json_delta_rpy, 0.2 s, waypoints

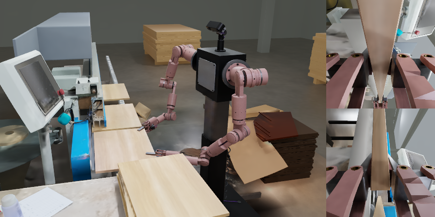R 415 -233 32, 79 61 -1, 0 1 100, 15. L 459 116 32, 82 -57 0, 0 0 100, 15. Camera 935 1679 923, -32 -88 -34, -94 34 0

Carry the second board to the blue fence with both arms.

{"right": {"position": {"x": 2.0, "y": -1.1, "z": -0.9}, "rotation": {"roll": -0.1, "pitch": 1.1, "yaw": 0.2}, "grip": 0.00}, "left": {"position": {"x": 2.1, "y": -0.3, "z": -1.4}, "rotation": {"roll": 0.1, "pitch": 1.0, "yaw": -0.3}, "grip": 0.00}}
